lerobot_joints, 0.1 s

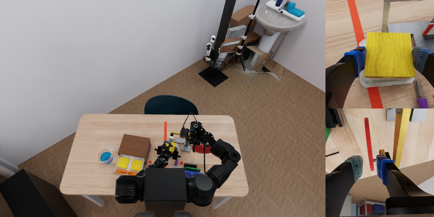R joints 76 47 -77 90 64 37 -87, 317 -182 231, 10 -22 -97, 97 -19 14, 21. L joints -20 -3 51 61 -26 24 8, 348 -33 78, 80 -25 -55, -30 -95 1, 62. Camera -180 -2 1279, 57 1 -82, 1 -100 -1
{"right_j1.pos": 76.0, "right_j2.pos": 47.1, "right_j3.pos": -76.5, "right_j4.pos": 90.3, "right_j5.pos": 64.1, "right_j6.pos": 36.7, "right_j7.pos": -87.0, "right_grip.pos": 22, "left_j1.pos": -20.4, "left_j2.pos": -2.9, "left_j3.pos": 50.8, "left_j4.pos": 61.3, "left_j5.pos": -26.1, "left_j6.pos": 23.7, "left_j7.pos": 7.5, "left_grip.pos": 65}

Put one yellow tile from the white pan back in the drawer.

{"right_j1.pos": 76.0, "right_j2.pos": 47.1, "right_j3.pos": -76.5, "right_j4.pos": 90.3, "right_j5.pos": 64.1, "right_j6.pos": 36.7, "right_j7.pos": -87.0, "right_grip.pos": 23, "left_j1.pos": -14.9, "left_j2.pos": -10.1, "left_j3.pos": 51.6, "left_j4.pos": 74.5, "left_j5.pos": -25.1, "left_j6.pos": 26.5, "left_j7.pos": 12.1, "left_grip.pos": 56}
